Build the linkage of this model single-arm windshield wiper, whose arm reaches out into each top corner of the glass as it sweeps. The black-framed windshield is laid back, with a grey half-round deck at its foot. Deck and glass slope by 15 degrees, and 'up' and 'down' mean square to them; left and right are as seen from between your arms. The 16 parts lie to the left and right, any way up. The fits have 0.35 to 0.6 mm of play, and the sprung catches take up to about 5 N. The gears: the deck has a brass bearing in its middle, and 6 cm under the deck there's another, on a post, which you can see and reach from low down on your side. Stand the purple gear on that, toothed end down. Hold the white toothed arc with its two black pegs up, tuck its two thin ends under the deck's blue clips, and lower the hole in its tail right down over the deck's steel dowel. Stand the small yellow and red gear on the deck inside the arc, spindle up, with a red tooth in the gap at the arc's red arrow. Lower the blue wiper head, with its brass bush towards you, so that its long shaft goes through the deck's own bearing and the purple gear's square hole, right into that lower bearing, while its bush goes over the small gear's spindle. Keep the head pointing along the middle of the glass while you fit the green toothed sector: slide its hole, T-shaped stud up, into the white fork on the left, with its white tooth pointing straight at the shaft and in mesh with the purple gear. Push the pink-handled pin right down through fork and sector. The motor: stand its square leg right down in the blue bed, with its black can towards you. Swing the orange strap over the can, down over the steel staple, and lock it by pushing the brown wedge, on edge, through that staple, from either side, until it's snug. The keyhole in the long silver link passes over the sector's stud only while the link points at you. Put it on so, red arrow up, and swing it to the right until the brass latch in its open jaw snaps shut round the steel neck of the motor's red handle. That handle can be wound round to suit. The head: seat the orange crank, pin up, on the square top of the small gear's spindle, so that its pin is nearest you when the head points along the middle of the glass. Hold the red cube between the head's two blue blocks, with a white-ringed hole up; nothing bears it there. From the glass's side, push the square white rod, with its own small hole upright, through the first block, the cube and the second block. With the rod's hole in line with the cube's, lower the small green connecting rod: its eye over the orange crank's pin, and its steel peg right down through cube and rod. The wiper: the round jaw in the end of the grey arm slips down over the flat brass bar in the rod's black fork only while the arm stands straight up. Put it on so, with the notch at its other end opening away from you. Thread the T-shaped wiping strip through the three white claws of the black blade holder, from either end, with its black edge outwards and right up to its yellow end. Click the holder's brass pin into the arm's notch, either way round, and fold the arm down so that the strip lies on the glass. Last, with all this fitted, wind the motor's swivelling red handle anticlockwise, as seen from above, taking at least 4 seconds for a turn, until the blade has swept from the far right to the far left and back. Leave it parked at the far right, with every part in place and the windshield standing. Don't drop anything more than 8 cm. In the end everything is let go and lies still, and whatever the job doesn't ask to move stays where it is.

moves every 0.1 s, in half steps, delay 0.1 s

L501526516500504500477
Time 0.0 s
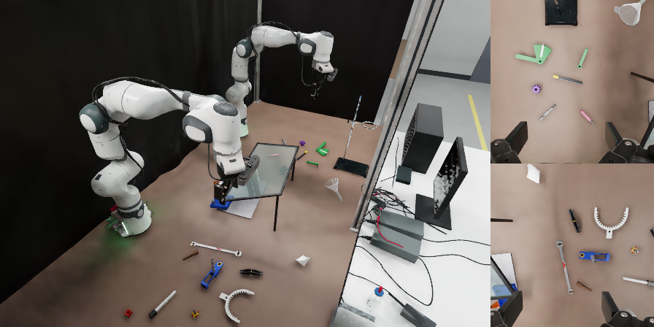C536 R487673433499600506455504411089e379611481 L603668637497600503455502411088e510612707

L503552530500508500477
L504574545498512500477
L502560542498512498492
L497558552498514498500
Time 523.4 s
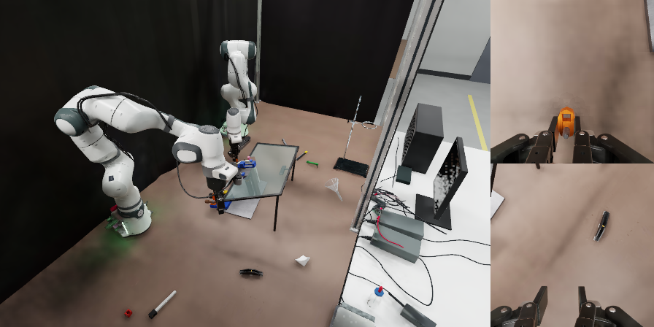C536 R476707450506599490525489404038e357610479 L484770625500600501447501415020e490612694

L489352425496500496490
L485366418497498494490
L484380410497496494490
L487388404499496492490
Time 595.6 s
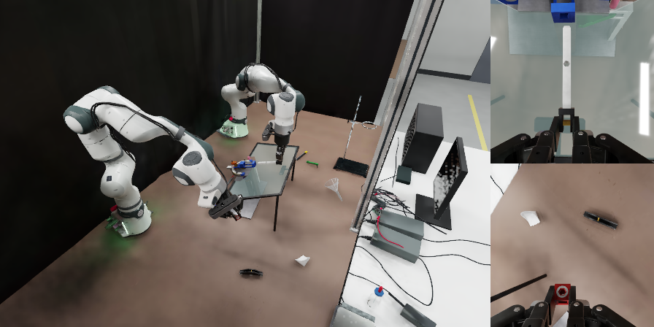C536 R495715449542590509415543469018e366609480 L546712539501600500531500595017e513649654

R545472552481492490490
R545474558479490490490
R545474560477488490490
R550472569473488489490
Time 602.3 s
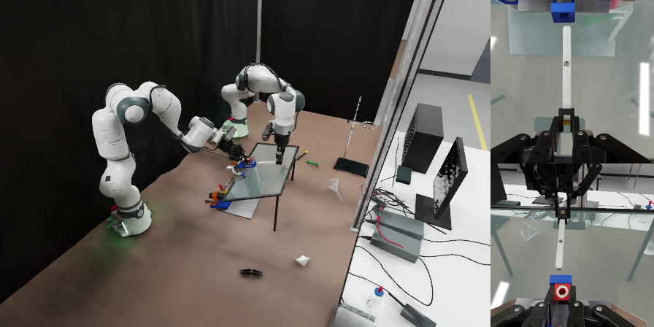C536 R506718550581552473470499405018e385613502 L546712539501600500531500595017e513649654

R510524505505498507490
R510522505503498506490
R508518503504498504490
R508514505
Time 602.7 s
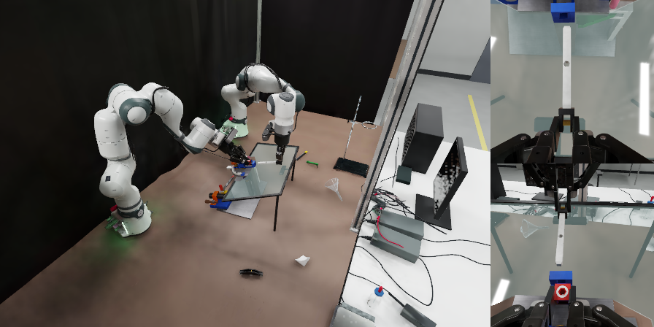C536 R506721550580553474469499405018e387614502 L546712539501600500531500595017e513649654

R506508503
R504506504
R504504502
R504504502
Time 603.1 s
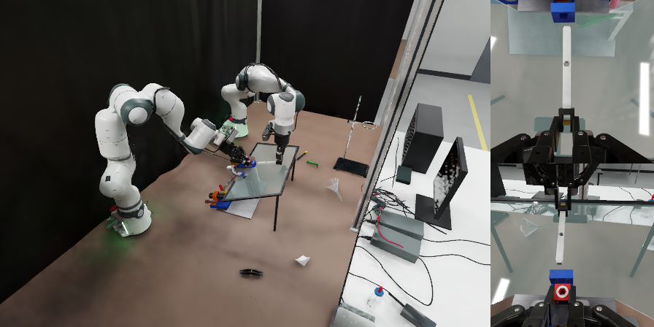C536 R507722550580554474470499405018e388614502 L546712539501600500531500595017e513649654

R504504502
R502504500
hold
hold
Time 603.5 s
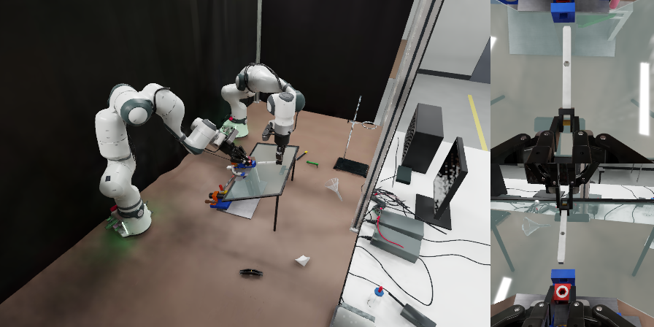C536 R507722551580554475470500405018e389614502 L546712539501600500531500595017e513649654

hold
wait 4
R500500502
R500502502498498500490
hold
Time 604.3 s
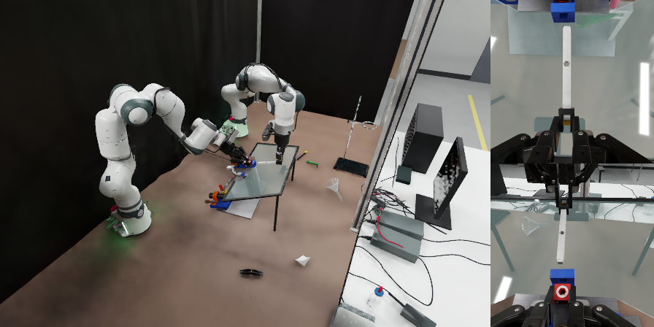C536 R507722551580555475470500405018e389614501 L546712539501600500531500595017e513649654

hold
hold
hold
hold
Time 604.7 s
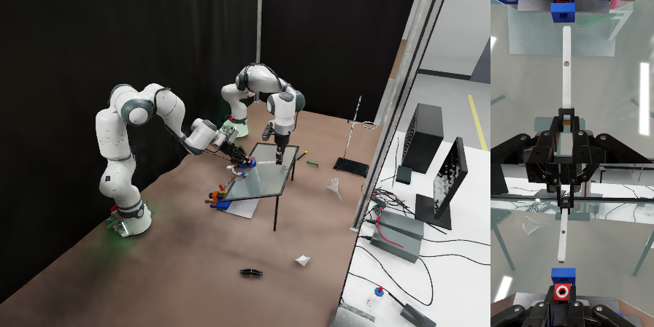C536 R507723551580555476471500404018e389614501 L546712539501600500531500595017e513649654

hold
L494502499
L490504501498498504490
L484506501
L480506502495498506490
L481500506497498506490
L483496508497498506490
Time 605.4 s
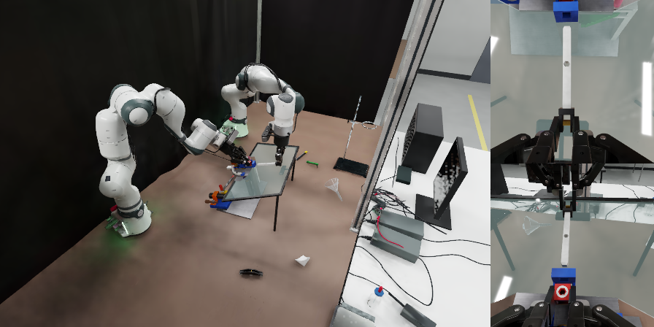C536 R507723551580555476471500404018e389614501 L545714538500600499531501595017e513648655

L487492509
L489492507
L491494505
L490496503
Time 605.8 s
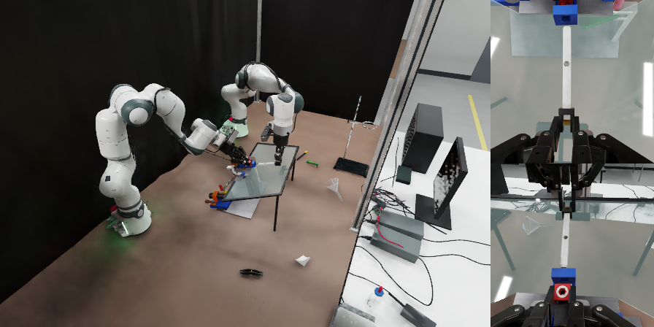C536 R507723551580555476471500404018e389614501 L544714538500600498531502595017e513646656

L492496503
L492496501
L494498501
hold
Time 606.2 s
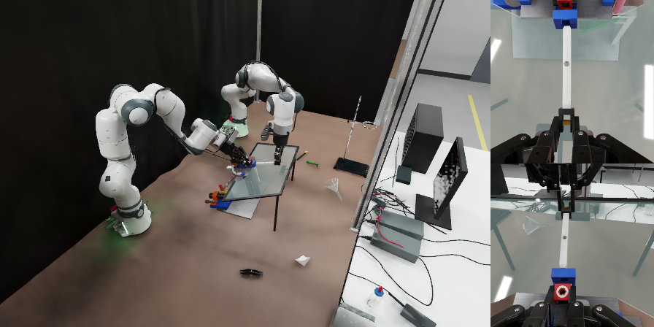C536 R507723551580555476471500404018e389614501 L543713539498600498531502595017e513645656

hold
hold
hold
hold
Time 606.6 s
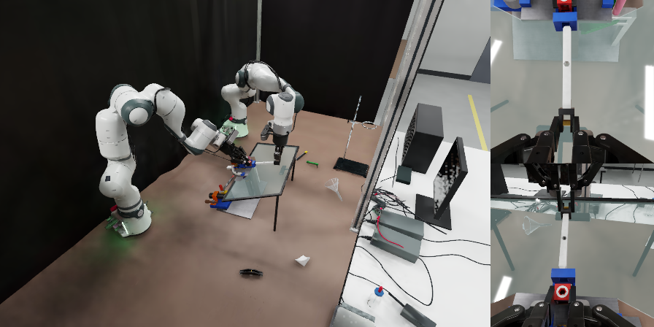C536 R507723551580555475471499404018e389614501 L543713539498600498531503595017e513645657

hold
hold
hold
hold
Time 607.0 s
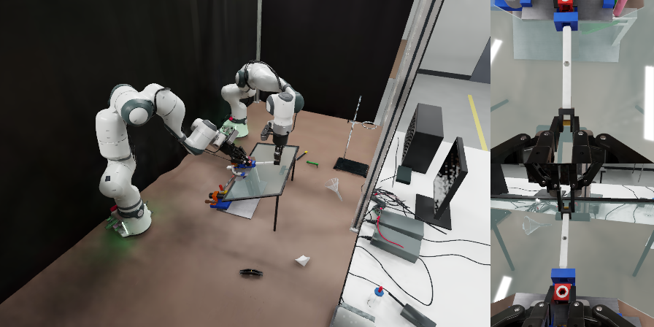C536 R507723551580555475471499404018e389614501 L543713539498600498530503595017e513645657

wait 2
L498500498
L496502500
L492502501
L490504501
L490504503
L489502505
L487502509
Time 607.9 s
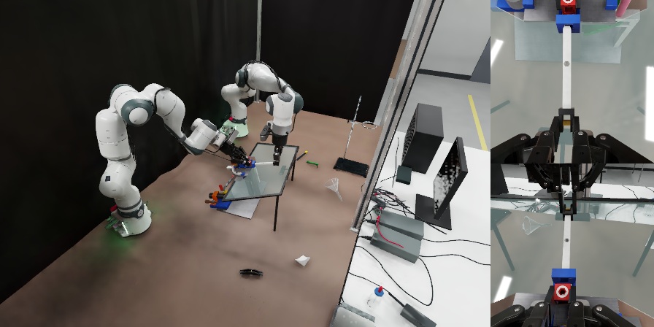C536 R507723551580555475471499404018e389614501 L542713538498600497530503595017e513645657

L485504509
L483504510
L483506508
L485506509
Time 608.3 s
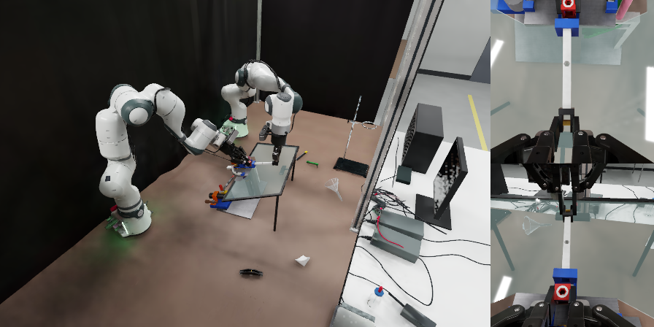C536 R507723551580555475471499404018e389614501 L540714539497600497530503595017e513643658

L487504507
L491504507
L491504507
L491504507
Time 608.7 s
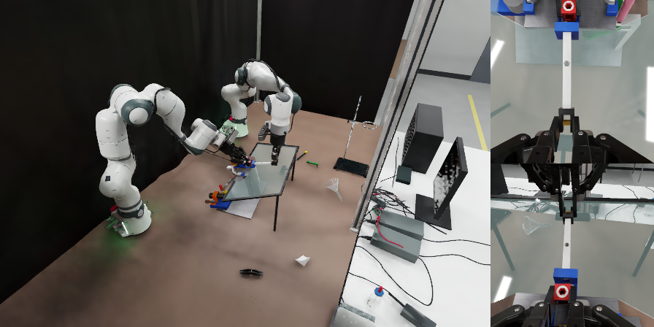C536 R507723551580555475471499404018e389614501 L540714539497600497530504595017e512642658

L491504507
L491504507
L491504507
L491504505
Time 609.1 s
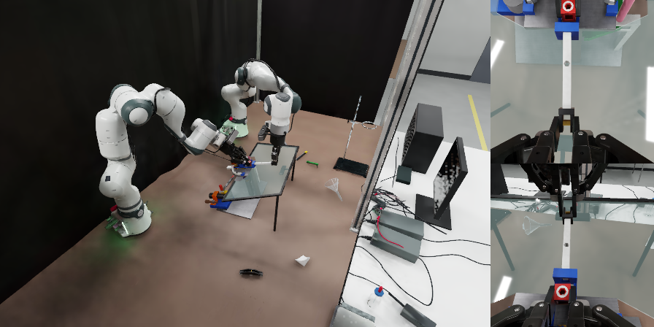C536 R507723551580555475471499404018e389614501 L539714539498600497530504595017e512642658

L494502503
hold
L510496499
L512496499
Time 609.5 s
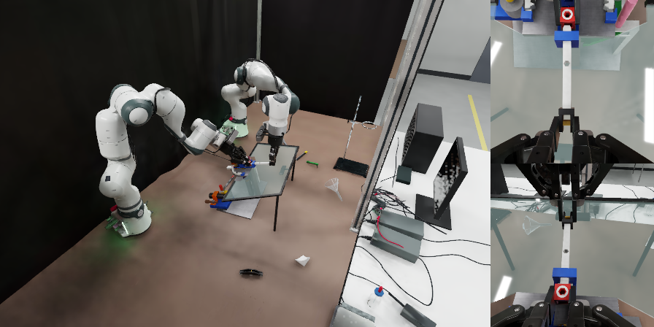C536 R507723551580555475471499404018e389614501 L537715540497600498531502595017e512641659

L510496499
L508496499
L506498499
L502498496
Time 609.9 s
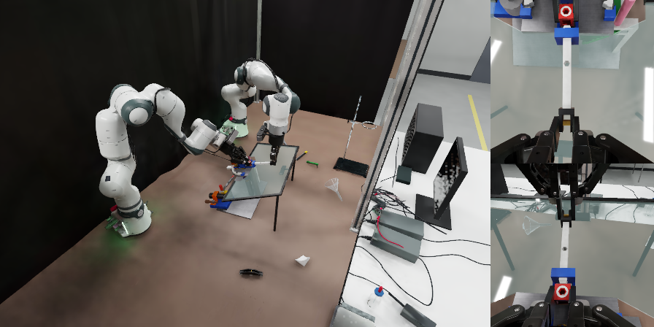C536 R507723551580555475471499404018e389614501 L538714540498600498530502595017e512641659

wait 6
L498500498
L494502499
L492504501
L488504503
L486506505498500500490
L483506506
L479508510
L475508514
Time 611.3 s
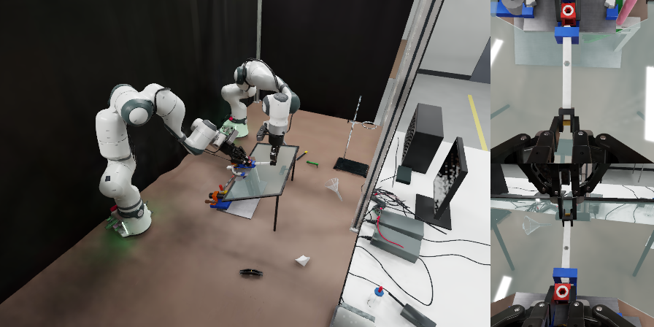C536 R507723551580555475471499404018e389614501 L538714540498600497530503595017e511641659

L470510515
L466512517
L462514517
L456516518
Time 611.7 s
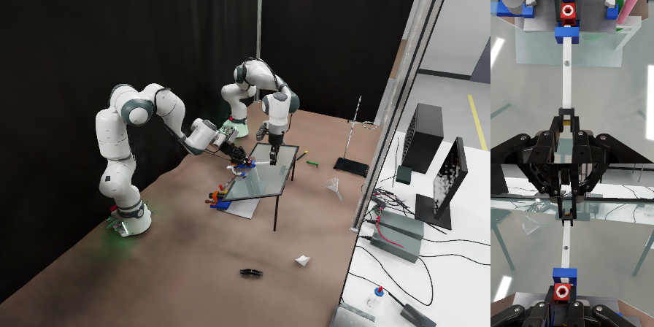C536 R507723551580555475471499404018e389614501 L538714540499600496530504595017e511640660

L452518520
L448520521
L448520521506498503490
L448520519506498503490
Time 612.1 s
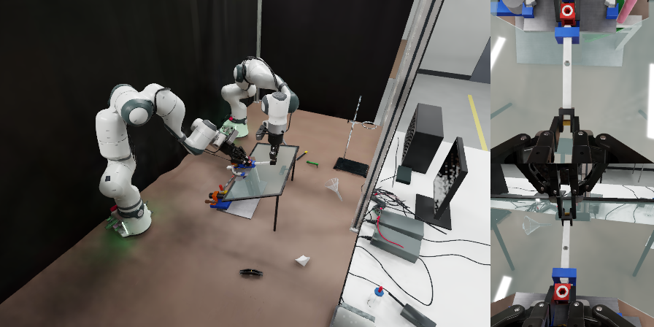C536 R507723551580555475471499404018e389614501 L538714540500600495531505595017e511638661

L450520519506498505490
L452520518506498505490
L458516518506498503490
R502498500 L462516517504496502490
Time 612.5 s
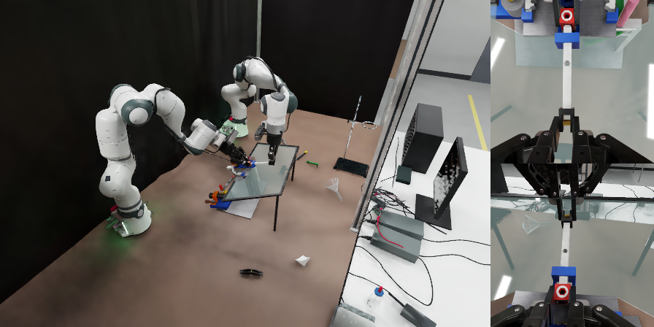C536 R507723551580555475471499404018e389614502 L536715540500600495531504595017e510638661

R504494500 L468512515
R506492501 L481506512
R506492499 L483506508
R508492497 L485504507
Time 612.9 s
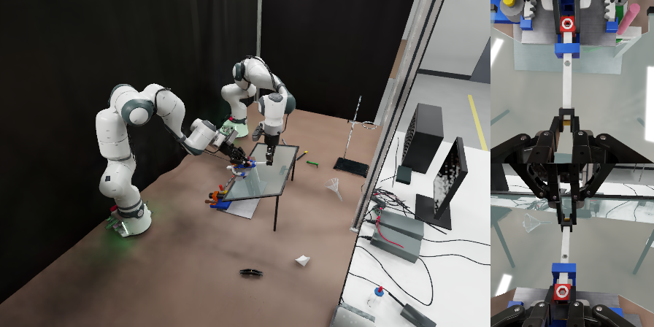C536 R506724551580555476472499404018e389614502 L533716542499600496530504595017e509637662

R508490497 L486504505
R508490497 L486504505
R504496496502500498514 L486504505
R500500500502500498512 L486504505
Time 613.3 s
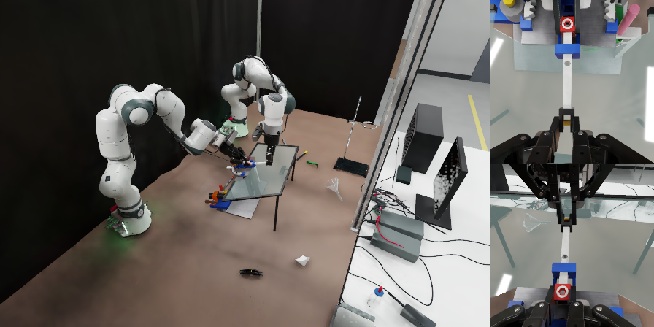C536 R506724551580555476472499404018e389614502 L533716542499600496530504595017e509636662

R486490503502500498512 L486504505
R471480507502500498506 L489504505
R448466515 L504498504
R426454521 L512496503
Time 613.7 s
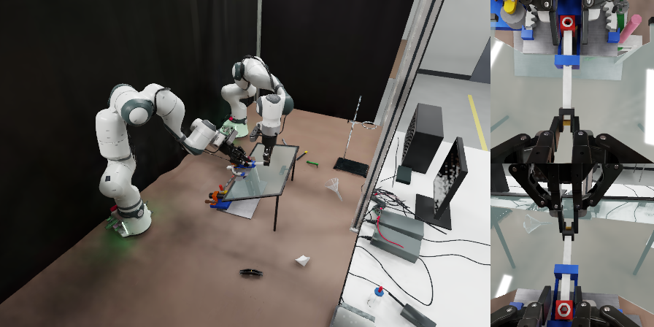C536 R506723552580555476472499404030e388614502 L530717542498600497530503595017e509636662

R401444523 L514496501
R388436522 L514496499
R409450512 L512496497
R436468500 L510496497
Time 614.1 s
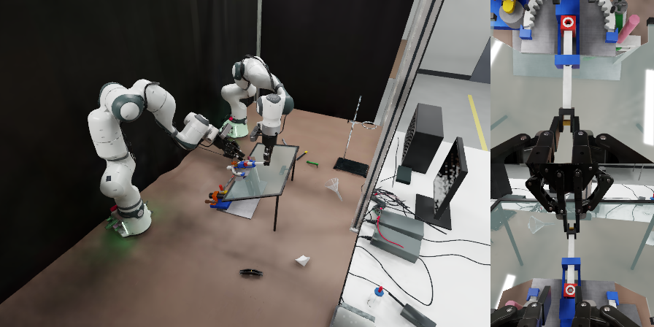C536 R496716557580555476471501404030e379612502 L530717543498600497529503596017e509636662

R461488488 L506498497
R477504488 L504498498
R483510492
R486508495
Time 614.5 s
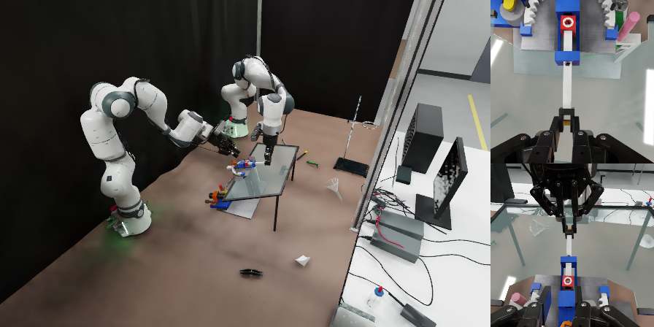C536 R491712557581554476471500404030e371610502 L531716543498600497529503596017e509636663

R490500497
R494496497
R498494498
R500494498
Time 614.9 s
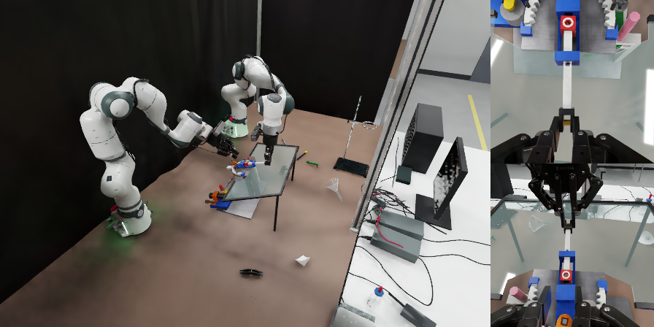C536 R490713556580555476472500404030e370610502 L531716543498600497529503596017e509636663

hold
hold
hold
hold
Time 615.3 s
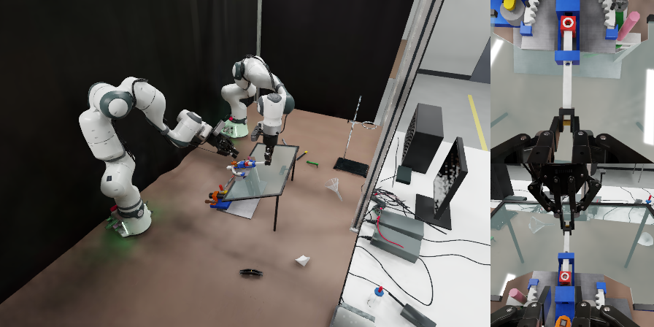C536 R490712556580555476472500404030e370610502 L531716543499600497529504596017e509636663

L496502500
L494502501
L490504501
L486504503
L484506505
L481506506
L481508508
L481508508
L481508510
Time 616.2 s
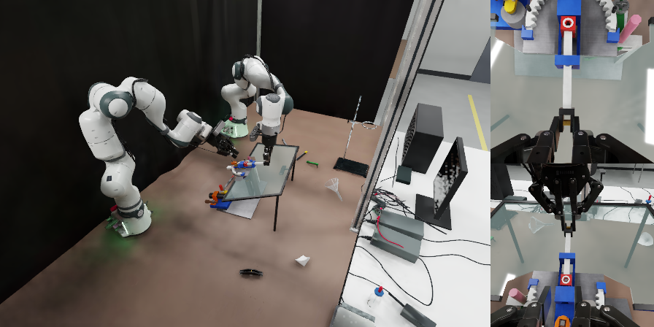C536 R490712556580555476472500404030e370610502 L530717542499600497530504595017e508635663

L481508510
L481508510
L481508510
L479508510
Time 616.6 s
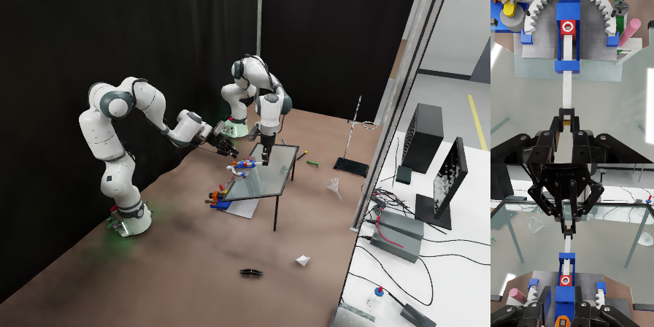C536 R490712556580555476472500404030e370610502 L528717543499600497530504595017e508635663

L479508510
L479508510500494502490
L477508510500494502490
L477508510500494502490
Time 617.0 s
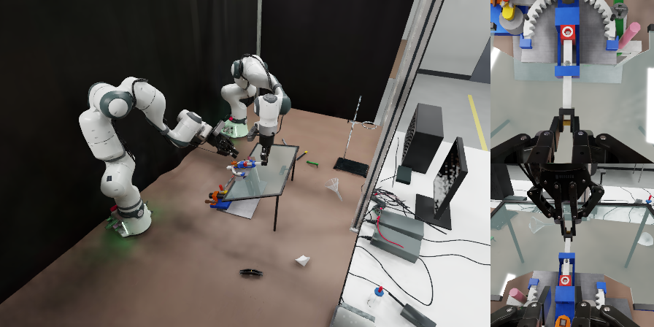C536 R490712556580555476472500404030e370610502 L527717543499600496531504595017e507634664

L475508510502494502490
L477508510502494502490
L479508510502494502490
L481508508502494502490
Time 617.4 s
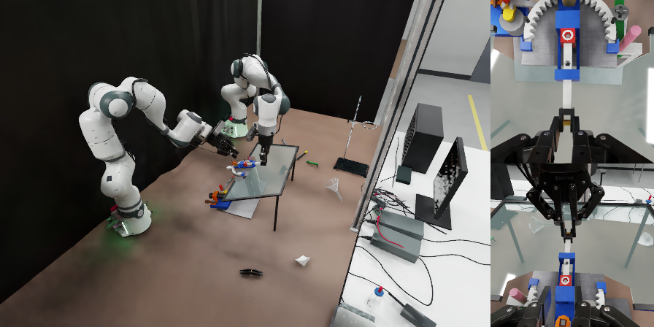C536 R490712556580555476472500404030e370610502 L526718544499600496531504595017e507633664

L485506509502494502490
L485506507
L485506507
L485506507
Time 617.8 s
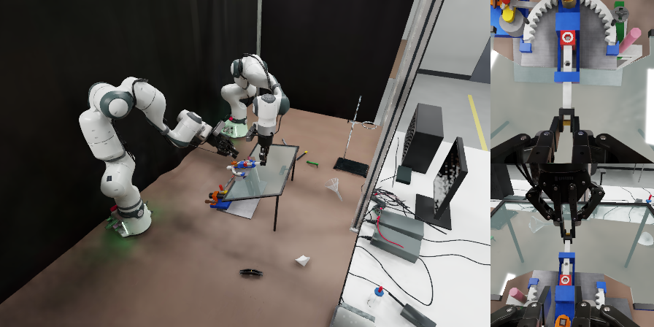C536 R490713556580555476472500404030e370610502 L525718544499600496530504595017e507633664

L489504505
L494502501
L496502500
hold
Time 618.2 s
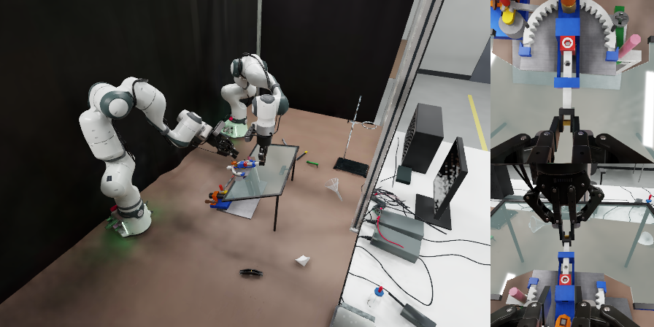C536 R490713556580555476472500404030e370610502 L524718545499600497528503596017e506632665

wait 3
L494502499
L490504501
L484504503
L480506504
L475506506
L475508506
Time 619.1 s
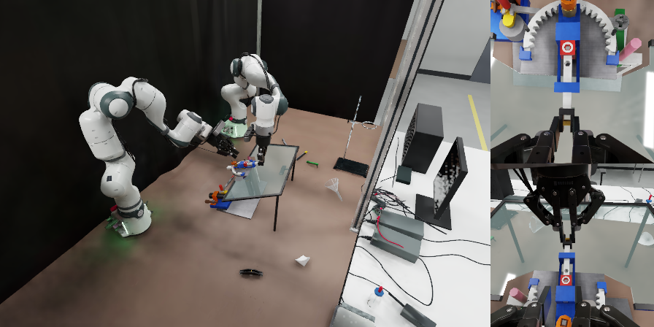C536 R490713556580555476472500404030e370610502 L522719545498600497528503596017e506632665

L475508506
L475506506500500502490
L475506506
L475506506
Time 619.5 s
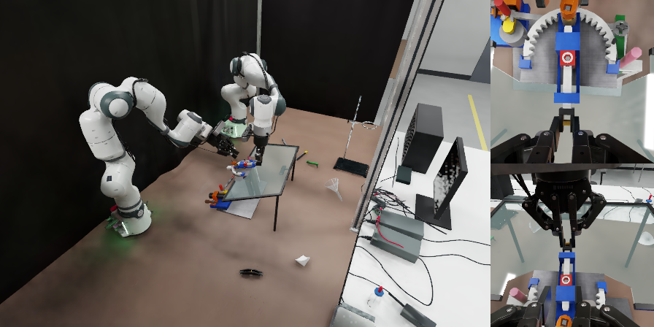C536 R490713556580555476472500404030e370610502 L519720546498600497529504596017e505631666

L482506504
L486504503
L488504503
L488504501
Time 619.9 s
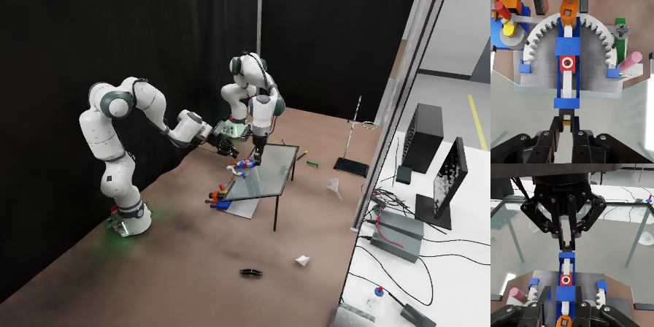C536 R490713556580555476472500404030e370610502 L518720546498600496529504596017e505630667

L488504501
L488504501
L488504501
L488504501
L492504501
L494502499
L498500500
L500500498
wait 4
L500500498500500500526
L500500498500500500526
L500500498500500500526
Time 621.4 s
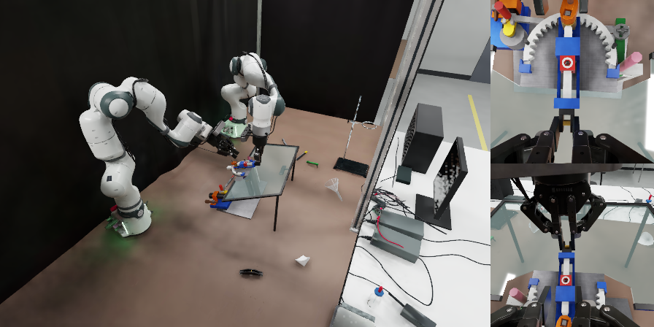C536 R490713556580555476472500404030e370610502 L518720546497600496528504596021e505630667

L502500498500500498518
L506500499500500498505
L508500499
L508500499
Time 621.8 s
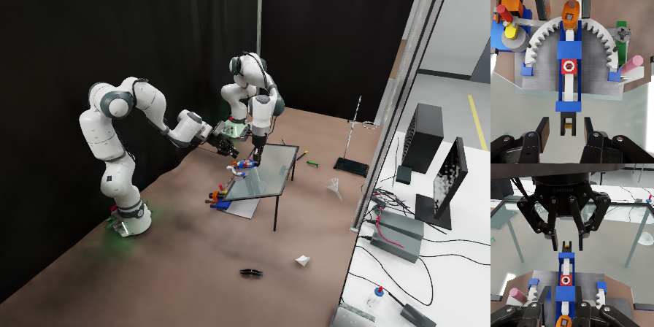C536 R490713556580555476472500404030e370610502 L517720546497600496528505596043e505630667

L508500499
L506500499
L504500498
hold
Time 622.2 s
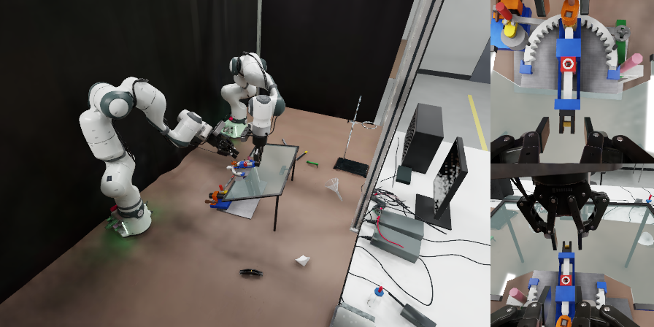C536 R490713556580555476472500404030e370610502 L518720546497600496528504596043e505630667

hold
L502486498
L504472498
L504446500
L504426502
L504438504
L501458506
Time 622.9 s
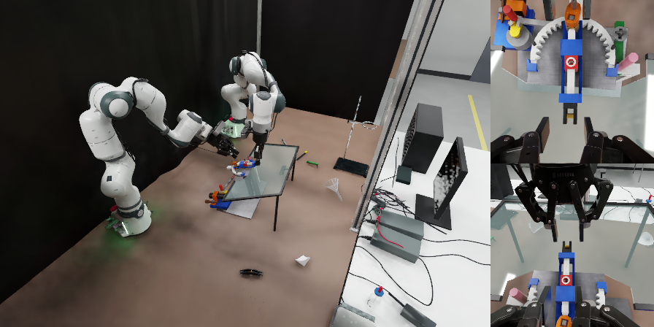C536 R490713556580555476472500404030e370610502 L518714546497600496528504596043e505630667

L499480508
L499494508
L499498506
L499498506
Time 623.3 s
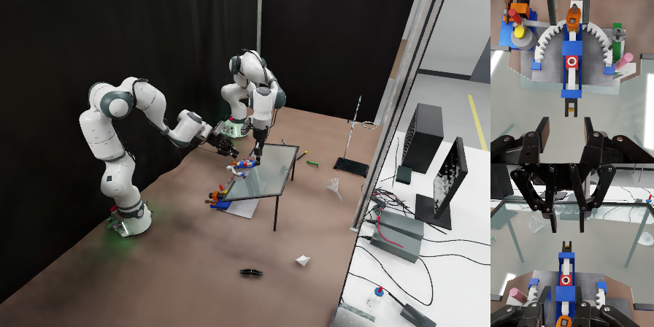C536 R490713556580555476472500404030e370610502 L519710546498600496528504596043e504629668

L499498506
L500498504
L500496504
L500496504
L500496504
L500498504
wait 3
